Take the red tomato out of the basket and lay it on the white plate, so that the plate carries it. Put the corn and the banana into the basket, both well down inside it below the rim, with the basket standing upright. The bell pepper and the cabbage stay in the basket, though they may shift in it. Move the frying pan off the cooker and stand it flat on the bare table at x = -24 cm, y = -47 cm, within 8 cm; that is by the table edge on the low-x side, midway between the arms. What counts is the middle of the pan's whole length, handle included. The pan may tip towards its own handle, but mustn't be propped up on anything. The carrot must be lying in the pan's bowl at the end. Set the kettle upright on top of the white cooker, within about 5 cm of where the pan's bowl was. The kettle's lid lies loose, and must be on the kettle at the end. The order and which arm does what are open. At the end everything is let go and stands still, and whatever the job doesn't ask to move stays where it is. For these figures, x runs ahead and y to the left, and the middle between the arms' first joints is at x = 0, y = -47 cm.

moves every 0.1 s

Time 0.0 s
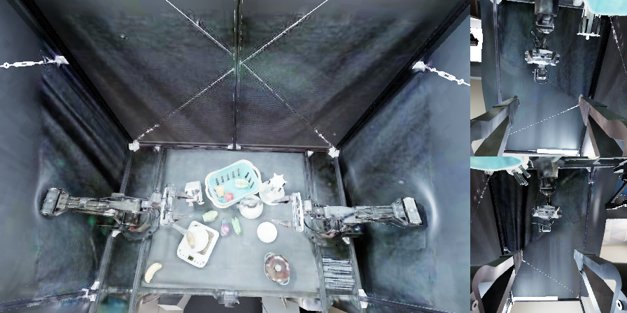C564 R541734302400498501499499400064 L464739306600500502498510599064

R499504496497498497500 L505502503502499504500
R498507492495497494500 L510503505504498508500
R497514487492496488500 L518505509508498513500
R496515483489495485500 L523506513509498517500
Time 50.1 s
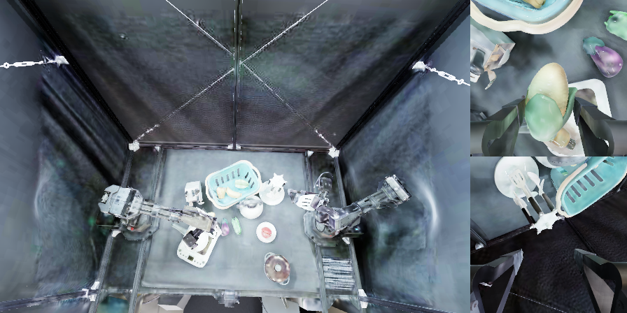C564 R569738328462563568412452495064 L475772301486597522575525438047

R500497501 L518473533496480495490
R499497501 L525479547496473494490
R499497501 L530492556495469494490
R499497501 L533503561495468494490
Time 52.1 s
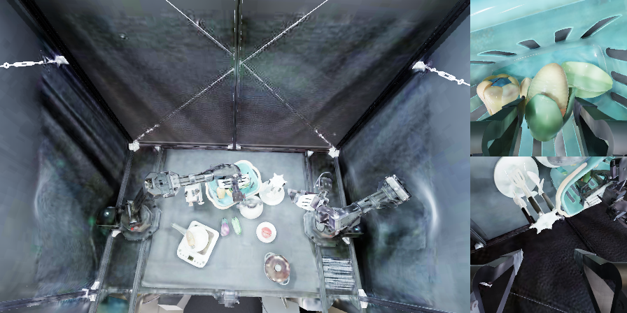C564 R569738328462562568412452495064 L504795347500600499597500523047

R499497501 L496508501
R499498500 L496508501
R499498500 L496507500
R499498500 L496507502
R499497501 L496507501
R499497500 L496507501
R500498500 L496507501
R500498501 L496506501
R499498500 L497506501
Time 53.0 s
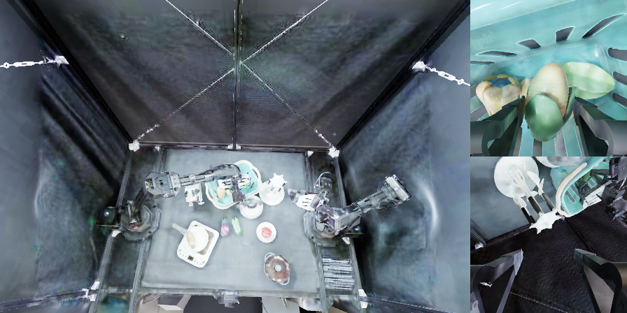C564 R569738328462562568412452495064 L504796347500600499597500523047

R499497500 L497506501
R499498500 L497505502
R499498500 L496505502
R499498500 L496504502
R499498500 L497503502
R499498500 L499502502
R500498500 L498503502
R500498501 L498503501
R499498501 L498502502
R499498500 L498503502
L498502502
R499498501 L499502502
R499497501 L498503502
R499497500 L498503502
R500497501 L498503502
R499498501 L498502502
R499498500 L497503502
R500498501 L498502502
R500497501 L498502502
R499497500 L498502502
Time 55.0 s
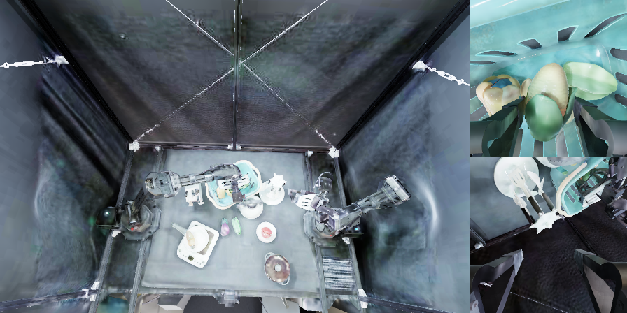C564 R569738328462562568412452495064 L504796347499600499597501523047

R499498500 L498502502500499500518
R499497500 L498502502500499500518
R499498500 L498502502500499500515
L498501502
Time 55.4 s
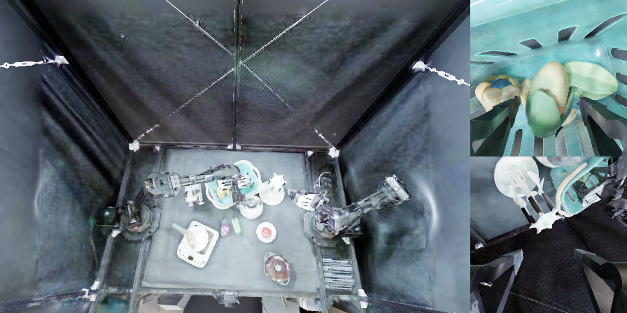C564 R569738328462562568412452495064 L504797347500600499597501523063

R499497501 L498502501
R500498501 L498500502
R500498500 L498500502
R499498500 L498494502
R499498500 L497487502
R499498500 L499475503
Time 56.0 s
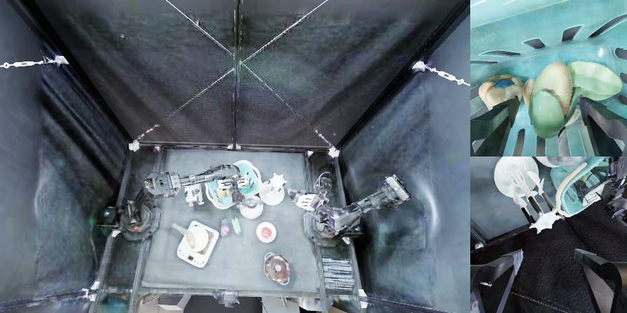C564 R569738328462562568412452495064 L503796347498600498597503523063

R499498500 L501462504
R499498500 L502448501501499498493
R499498500 L500440500501499497493
R500497500 L488441484501495497500
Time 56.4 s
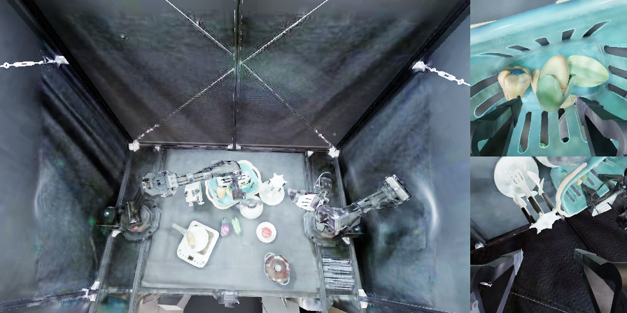C564 R569738328462562568412452495064 L502783347497600498597504525057

R499497501 L476447468501491497500
R499498500 L465461452501487497500
R499498500 L458475442500485498500
L454484440500483499500
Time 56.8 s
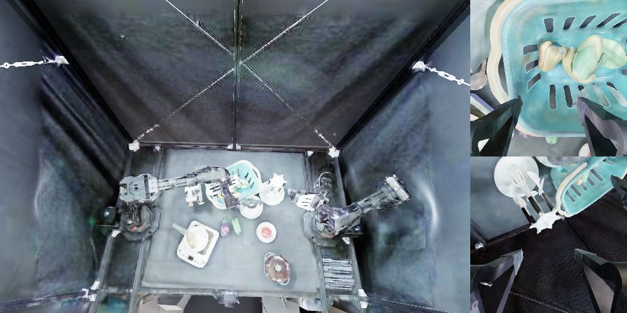C564 R569738328462562568412452495064 L489771331499600499590501544057

R499498500 L452488442500481500500
R499498500 L452488443500480499500
R499498500 L451486444500479499500
R499498501 L447492451500479499500
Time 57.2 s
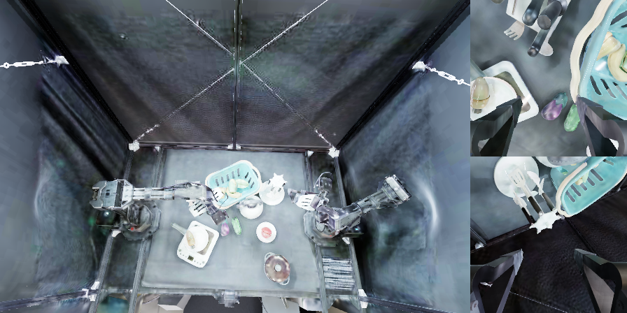C564 R569738328462562568412452495064 L472766311500600500574500567057

R499498500 L443499458500479500500
R499497501 L444512475500480501500
R499497500 L449521487500481500500
R499497501 L457526496500486500500
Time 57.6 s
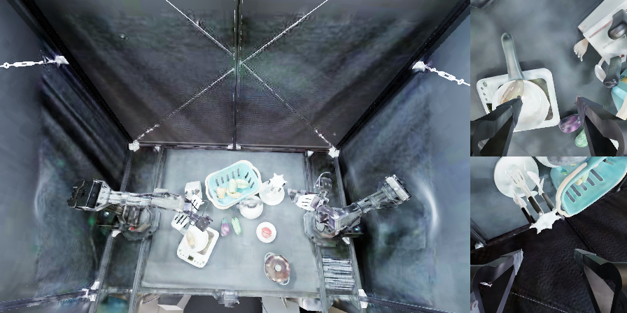C564 R569738328462562568412452495064 L453769303501600500554499584057

R499497501 L463526499500491501500
R499498500 L473523500500496501500
R499498501 L479518500
L489512500
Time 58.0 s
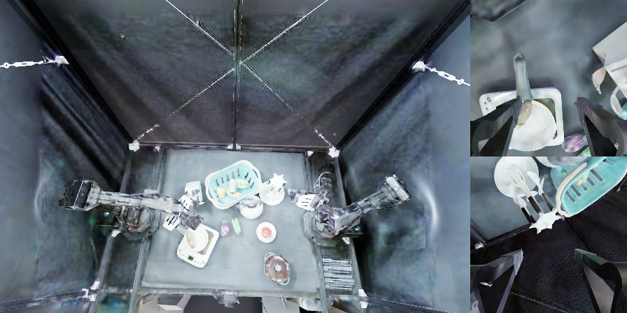C564 R569738328462562568412452495064 L444775303502600500549499587057

R500497501 L494508500
R500498501 L499505500
L499505500
R499498500 L499504500
R499498501 L500503500
R499498500 L499504500
R500498501 L499504500
R499498500 L499504500
R500498501 L500504500
R500498500 L500504499
R499498500 L499504500
L500503499
R500498501 L500504500
R499497500 L499504500
R499498500 L500504500
R499497500 L499504499
R500497501 L499503500
R499498500 L500504499
R499498500 L500509494
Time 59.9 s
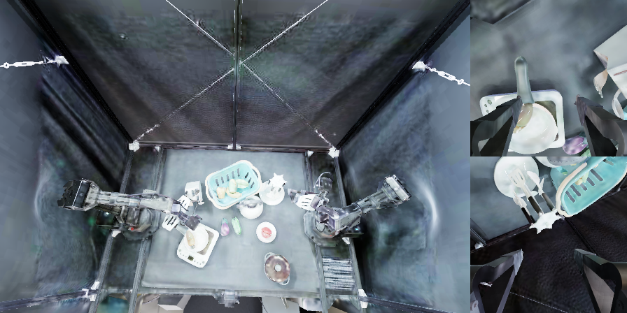C564 R569738328462562568412452495064 L443776303502600500548499587057

R499497500 L499513488
R499498500 L499523481
R499498501 L498531476
R499498500 L499535476
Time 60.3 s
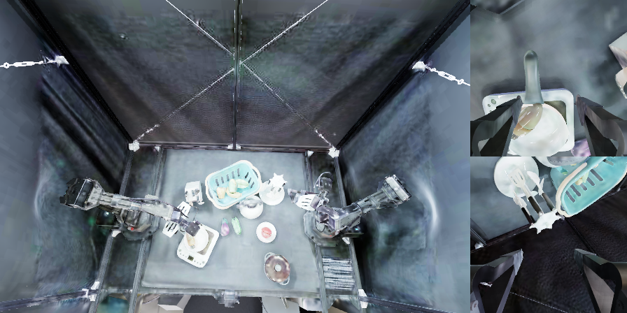C564 R569738328462562568412452495064 L443782296503600500548499588057

R499498501 L499536478
R500498500 L499534485
R500498501 L498532490
R499498500 L497527495
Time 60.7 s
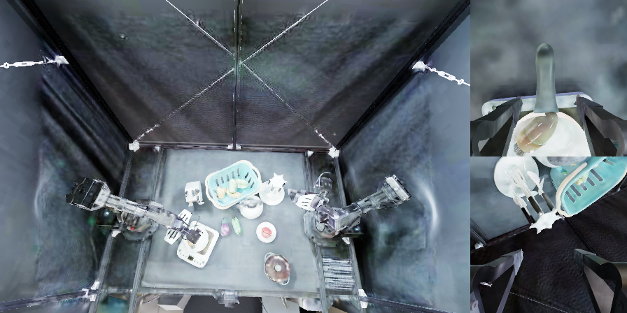C564 R569738328462562568412452495064 L443792291503600499548499587057

R499498500 L497522497501500503500
R500498501 L498517499
R499497500 L497515499
R500498501 L497512499501501502460
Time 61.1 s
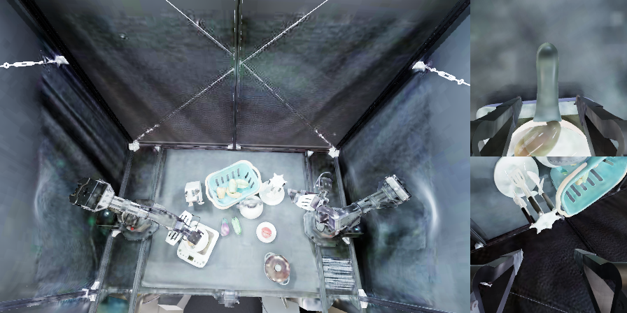C564 R569738328462562568412452495064 L443796291502600500548499588050

R499498500 L497508500501501502460
R499498500 L496507500501501502460
R499498500 L496507501501501502475
L496506500501501502476
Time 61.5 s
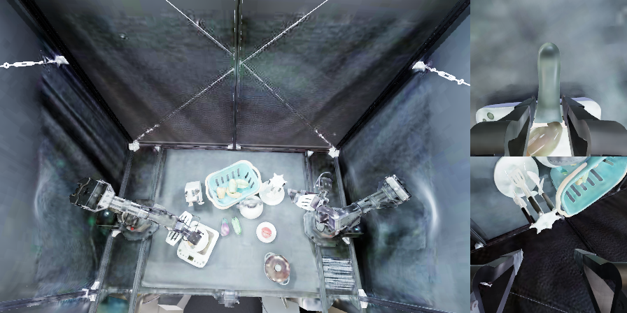C564 R569738328462562568412452495064 L443796291503600499548499588025

R499498501 L496506500501501502476
L497502500
R499498501 L496498500
R500498501 L497491501
R500498500 L499485499
R500498501 L502479499
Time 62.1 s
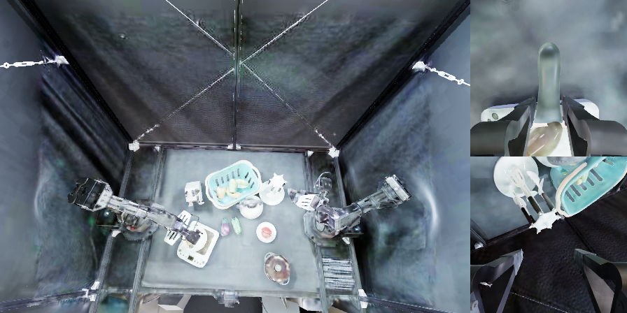C564 R569738328462562568412452495064 L442793291500600500548500588025

L503475498
R499498500 L506480496
R500498501 L509485493
L508492494
